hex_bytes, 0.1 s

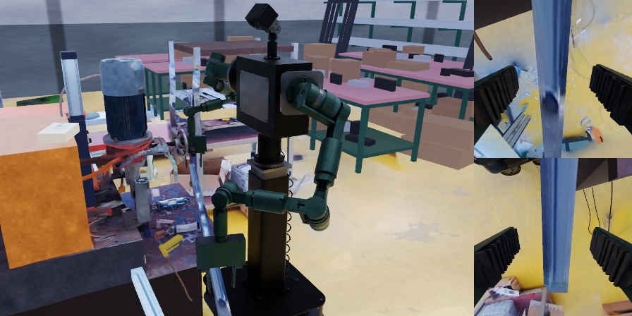R -242 835 2172, 3 99 -11, -98 1 -18, 71. L -51 833 1112, -1 100 1, 98 0 19, 71. Base. Camera 904, 0 34 94, 100 0 0

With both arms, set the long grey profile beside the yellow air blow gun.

7DC7FE8888008008001F680A80E88D800800800201800800800
